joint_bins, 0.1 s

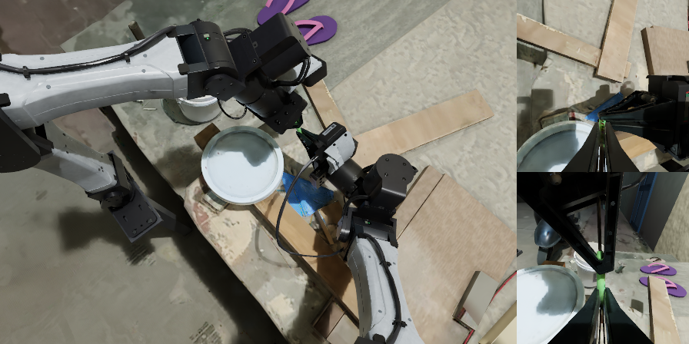R joints 37 125 80 31 -55 -19, 361 132 157, -4 99 -15, 99 6 12, 6. L joints -18 87 75 -46 11 -27, 357 156 190, 44 -35 -83, 1 -92 39, 6. Camera 141 2 744, 18 21 -96, 78 -62 1

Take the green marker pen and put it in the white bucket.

128 128 128 127 128 128 103 128 128 128 128 128 128 0
